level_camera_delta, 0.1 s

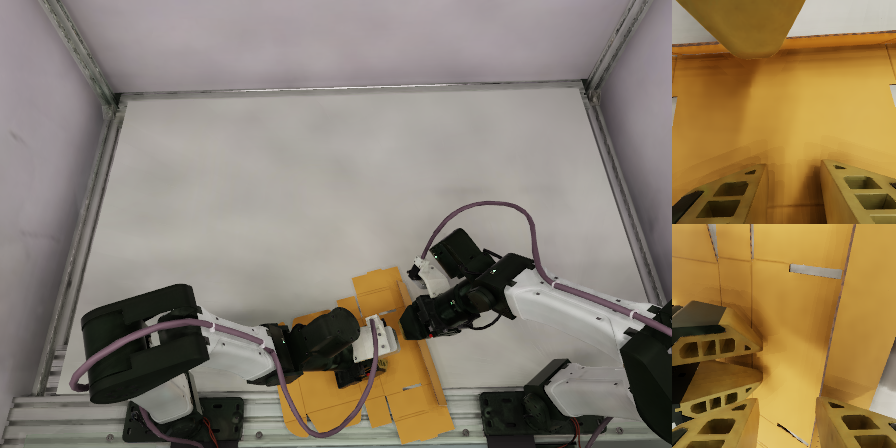R 111 890 274, -57 81 -14, 76 58 28, 28. L 52 928 246, 72 68 17, 23 0 -97, 25. Camera 943, -2 87 48, 100 3 0

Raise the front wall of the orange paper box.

R524519498503507470494 L501507499499500503499
